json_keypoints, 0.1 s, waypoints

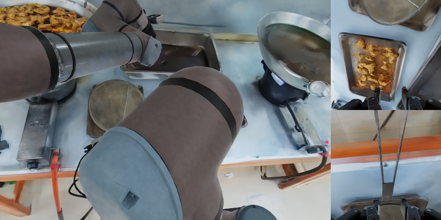R 314 35 74, 67 0 -74, 8 99 7, 38. L 606 -151 261, -2 -56 -83, 95 24 -19, 38. Camera -9 6 829, 55 -21 -81, -12 -98 17
{"right": {"points": [232.7, 35.4, 163.0, 311.3, 5.9, 72.4, 315.9, 63.7, 76.2]}, "left": {"points": [607.9, -83.5, 360.4, 633.5, -144.2, 256.0, 578.3, -158.3, 266.7]}}

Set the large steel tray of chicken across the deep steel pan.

{"right": {"points": [242.3, 26.7, 162.8, 320.9, -2.7, 72.4, 325.6, 54.9, 76.2]}, "left": {"points": [607.6, -83.8, 360.3, 632.9, -144.4, 255.8, 577.8, -158.4, 266.6]}}
